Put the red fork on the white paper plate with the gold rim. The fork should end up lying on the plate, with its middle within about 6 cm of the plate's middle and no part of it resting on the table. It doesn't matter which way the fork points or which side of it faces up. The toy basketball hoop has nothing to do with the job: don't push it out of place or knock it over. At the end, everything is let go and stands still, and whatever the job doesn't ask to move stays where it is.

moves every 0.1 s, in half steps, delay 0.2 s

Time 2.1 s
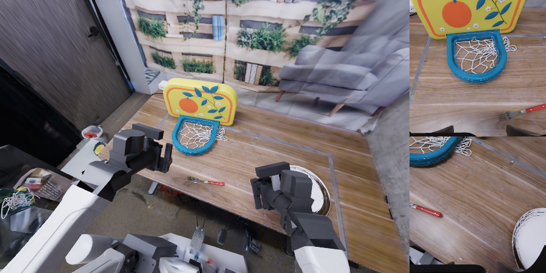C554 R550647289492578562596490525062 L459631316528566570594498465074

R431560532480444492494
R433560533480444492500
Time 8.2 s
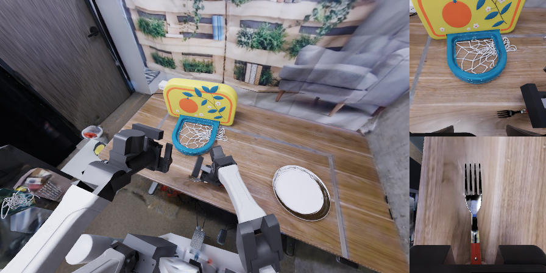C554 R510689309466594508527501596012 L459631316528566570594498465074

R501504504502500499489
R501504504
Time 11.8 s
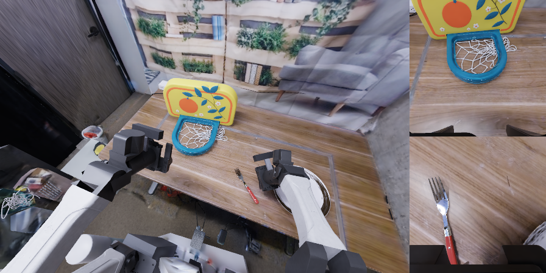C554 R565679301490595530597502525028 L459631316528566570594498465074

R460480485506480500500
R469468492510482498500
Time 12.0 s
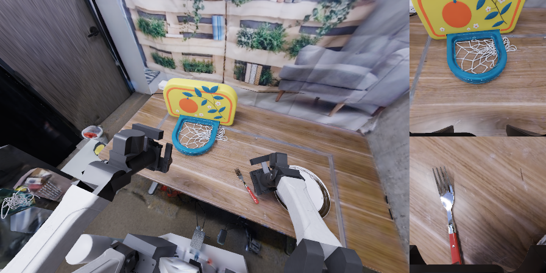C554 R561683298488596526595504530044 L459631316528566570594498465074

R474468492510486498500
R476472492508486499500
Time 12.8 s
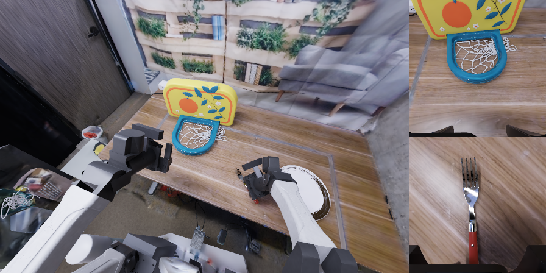C554 R556685296485595526592504539044 L459631316528566570594498465074

R489470500508496499500
R489470500508496499500
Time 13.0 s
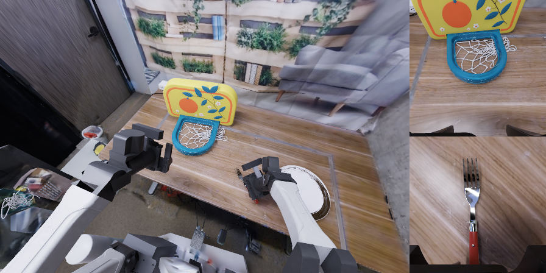C554 R556684296485595526592504539044 L459631316528566570594498465074

R492472501506496500500
R496484499
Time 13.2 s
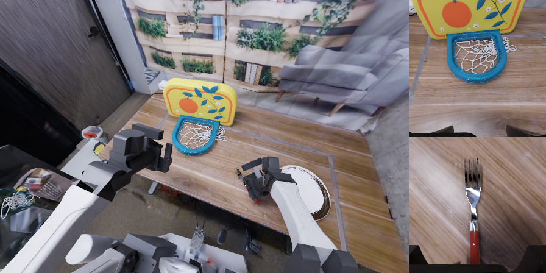C554 R555682296485595528591503540044 L459631316528566570594498465074

R499498496
R499504496
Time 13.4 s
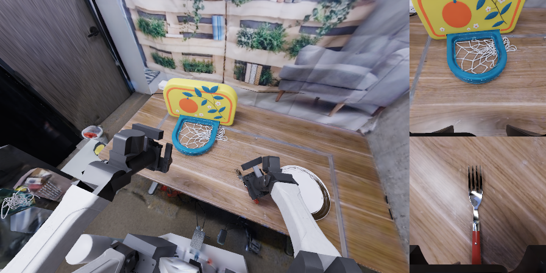C554 R555680296485594529591502541044 L459631316528566570594498465074

R499504496
R499504496
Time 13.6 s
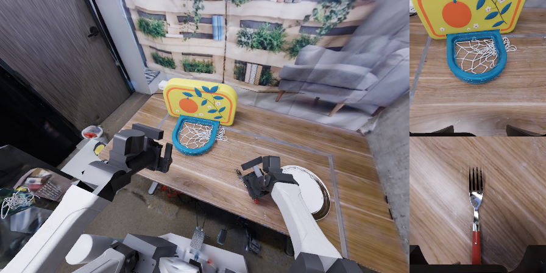C554 R555680296484594529591502541044 L459631316528566570594498465074

R499504496
R499504496
R501504496
R501504497
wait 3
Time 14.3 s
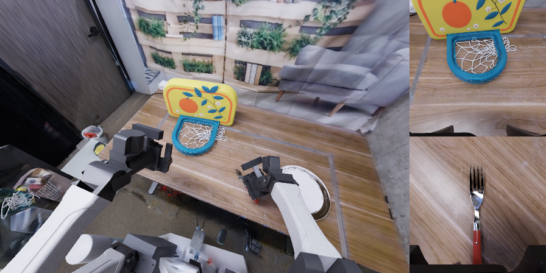C554 R555680296484594529591502541044 L459631316528566570594498465074

R499506503500500500495
R496512506500500500495
R494516506
R493520509
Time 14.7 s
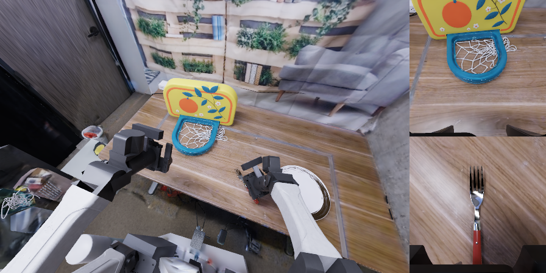C554 R555680296484594529591502541037 L459631316528566570594498465074

R491524512
R494530513
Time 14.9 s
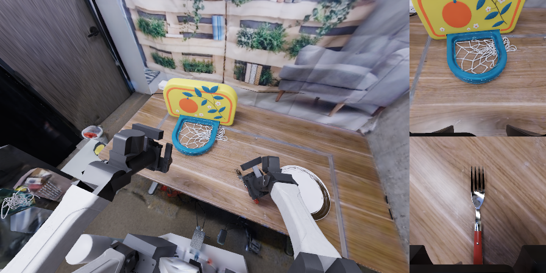C554 R554680296484594529591502542038 L459631316528566570594498465074

R493534511497500499500
R496540508
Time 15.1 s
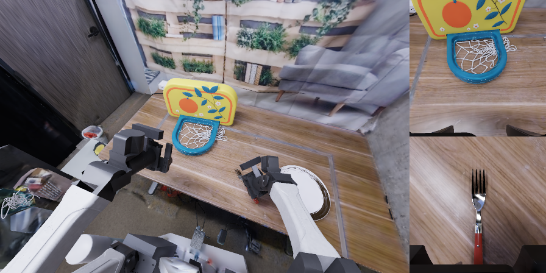C554 R553681297484594530590501543038 L459631316528566570594498465074

R498540505
R501538502
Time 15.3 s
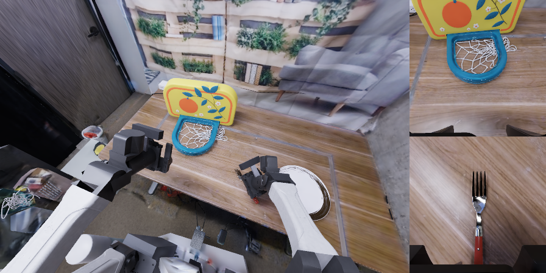C554 R553682298484594530590501543038 L459631316528566570594498465074

R502540499
R500542500
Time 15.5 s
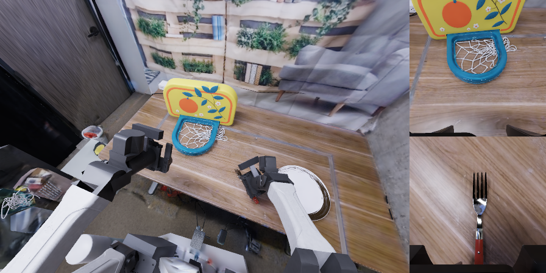C554 R553683298484594531590501543038 L459631316528566570594498465074

R502540499
R502542499
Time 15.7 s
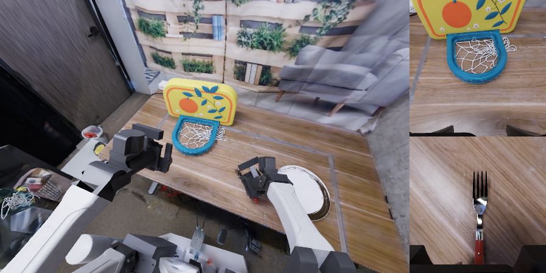C554 R553684298484594531590501543038 L459631316528566570594498465074

R502540499
R502540499
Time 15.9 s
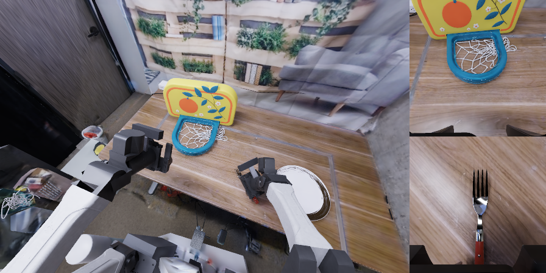C554 R553686298484594530590501543038 L459631316528566570594498465074

R502540499
R502542499
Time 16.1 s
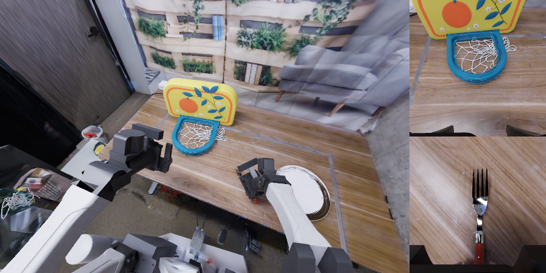C554 R553687298484594531590501543038 L459631316528566570594498465074

R502540499
R501540497
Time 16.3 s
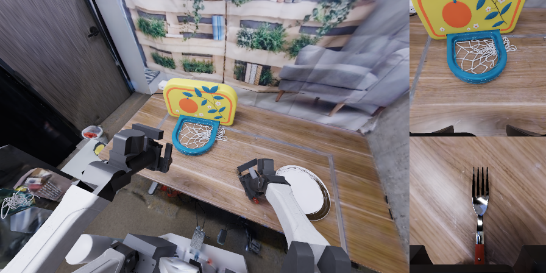C554 R553688298484594531590501543038 L459631316528566570594498465074

R500500500500500500500
hold
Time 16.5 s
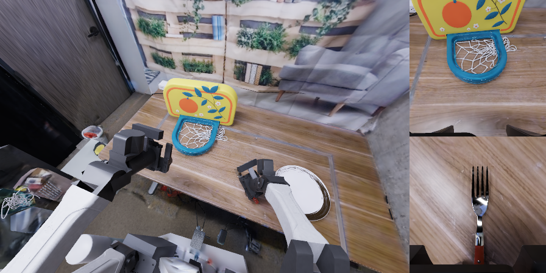C554 R553689298484594531590501543038 L459631316528566570594498465074

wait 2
R501504502500500500462
R500506500500500500462
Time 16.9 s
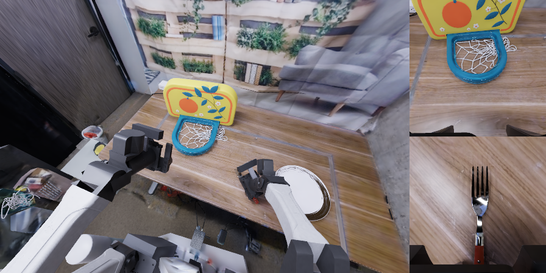C554 R553689298484594531590501543038 L459631316528566570594498465074

R500504500500500500478
R500504500500500500489
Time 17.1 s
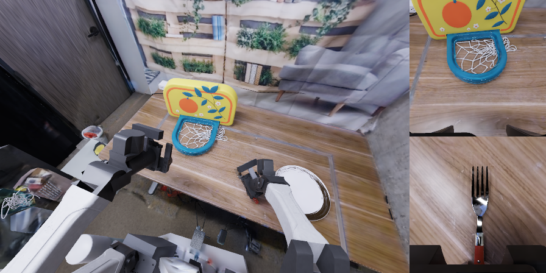C554 R553689298484594531590501544012 L459631316528566570594498465074

R501504502500500500489
R501504502500500500489
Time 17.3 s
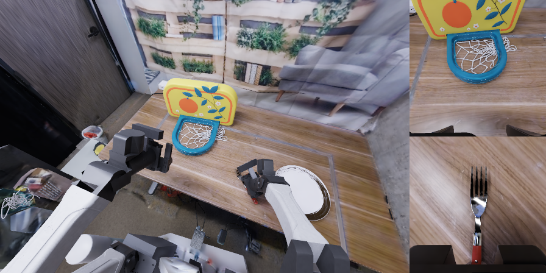C554 R553689298484594531590501544012 L459631316528566570594498465074

R500504500
R501504502
R500504500
R500504500
R500504500
R500504500
R502488499
R504470501
R517444500500510500490
R531418504502518499490
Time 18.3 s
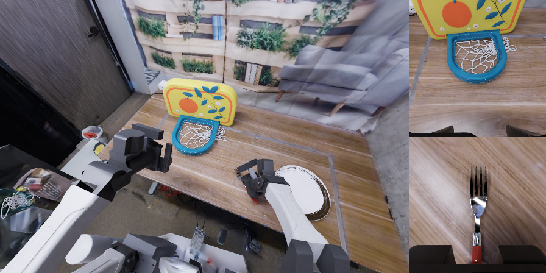C554 R553689298484594530590501544012 L459631316528566570594498465074

R553406517509532497490
R577400523514546497490
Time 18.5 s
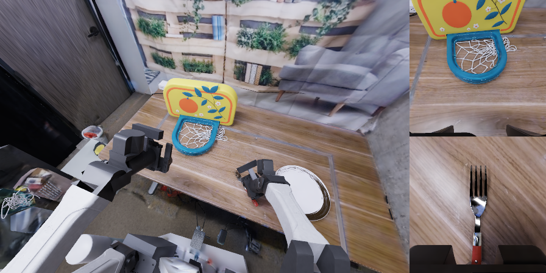C554 R553687295483596524590505543012 L459631316528566570594498465074

R592408518513554495490
R598422513512556493490
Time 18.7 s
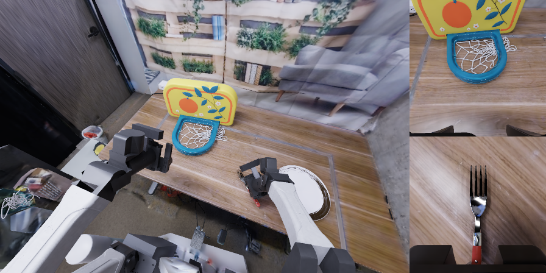C554 R557683296485595526594505535012 L459631316528566570594498465074

R599438509511556494490
R599446504509556495490
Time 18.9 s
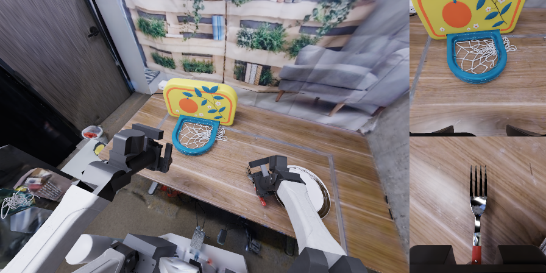C554 R564679296489595529597504522012 L459631316528566570594498465074

R601454504507556495490
R601462504506556494490
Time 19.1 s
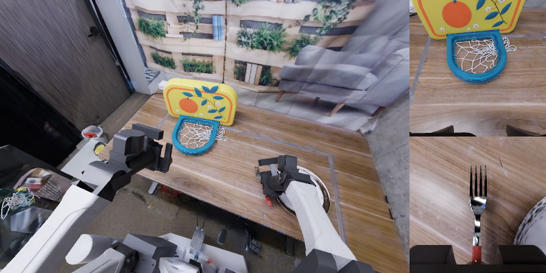C554 R571678295493595530599504509012 L459631316528566570594498465074

R601476502504556494490
R597492499501556496490
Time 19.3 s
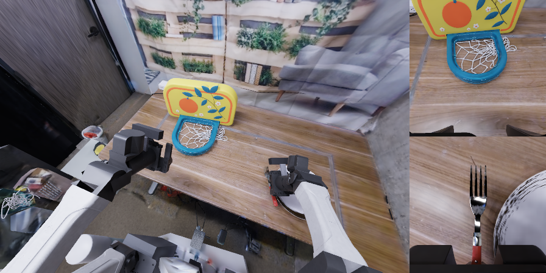C554 R579675296498594533600503496012 L459631316528566570594498465074

R599506496499558498490
R592512496497554499490
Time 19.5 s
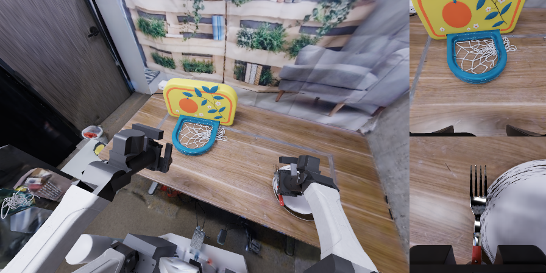C554 R586674295503594534599502483012 L459631316528566570594498465074

R570506498499542498490
R560502502501536496490
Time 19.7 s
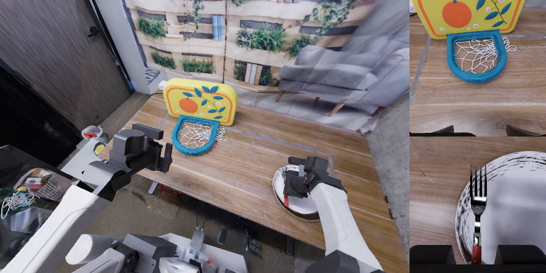C554 R593677294507595532596503471012 L459631316528566570594498465074

R553500504501532496490
R553500506501532496490
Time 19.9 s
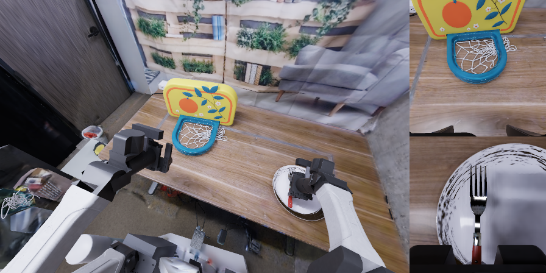C554 R596678294509595530593503463012 L459631316528566570594498465074

R553502504501530496490
R547500502501526496490
